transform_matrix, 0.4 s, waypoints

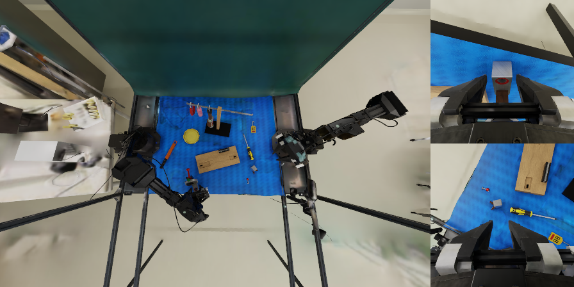R -101 -281 237, -30 44 -85, 89 46 -7, 25. L -280 122 26, 39 12 -91, -30 95 -1, 44. Camera -158 7 802, 20 0 -98, 1 -100 0
right matrix: -0.358 0.886 -0.296 -0.101 0.772 0.459 0.440 -0.281 0.526 -0.071 -0.848 0.237; gripper: 0.025
left matrix: -0.870 -0.303 0.390 -0.280 -0.279 0.953 0.118 0.122 -0.408 -0.007 -0.913 0.026; gripper: 0.044

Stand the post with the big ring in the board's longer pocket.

right matrix: -0.359 0.884 -0.300 -0.101 0.770 0.461 0.440 -0.281 0.527 -0.073 -0.847 0.237; gripper: 0.026
left matrix: -0.865 -0.306 0.398 -0.279 -0.279 0.952 0.125 0.123 -0.417 -0.003 -0.909 0.025; gripper: 0.017
